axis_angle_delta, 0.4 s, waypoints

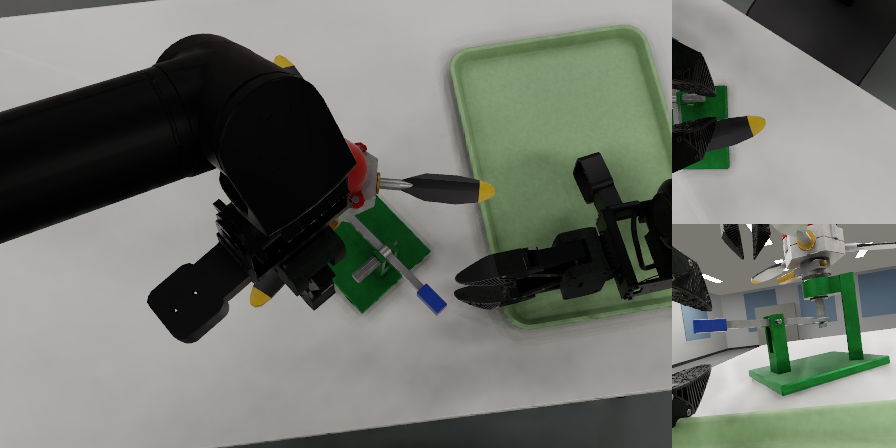R 359 -109 69, -10 99 -7, -13 -9 -99, 51. L 359 72 206, -1 0 -100, 82 57 -1, 20. Camera 151 55 1082, 28 -3 -96, -10 -99 0

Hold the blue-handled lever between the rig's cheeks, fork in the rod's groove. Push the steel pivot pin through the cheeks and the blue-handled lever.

right position: 0.1 -0.2 0.0; rotation: -0.34 -0.33 -0.88 0.1; gripper: 5.2
left rotation: -0.28 -0.94 -0.17 0.1; gripper: 2.1
